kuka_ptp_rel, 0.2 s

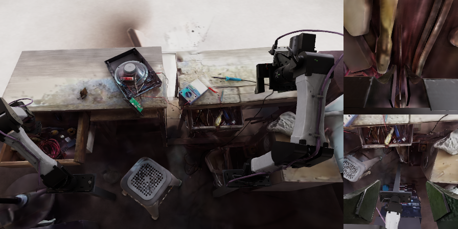R joints -10 86 110 -87 -5 -10, 278 -439 313, 47 1 -88, 2 -100 0, 87. L joints 40 133 72 -11 -24 -50, 295 704 -98, -4 49 -87, 100 7 -1, 14. Camera -152 -49 933, 47 -2 -88, -3 -100 0

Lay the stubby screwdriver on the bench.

L: PTP_REL {A1 -0.12, A2 -0.97, A3 0.21, A4 -1.29, A5 -0.29, A6 -0.39}
L: GRIP(0.0)
